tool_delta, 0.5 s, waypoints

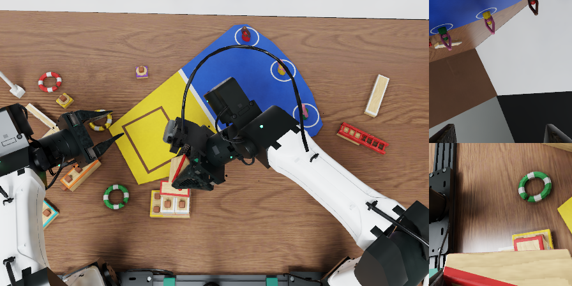R -48 690 203, -74 64 -22, 4 37 93, 63. L -185 679 295, 73 36 58, -46 -37 81, 47. Camera 893, 3 93 36, 100 -3 0

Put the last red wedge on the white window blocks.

R492486527481449400459 L516509484494505495501
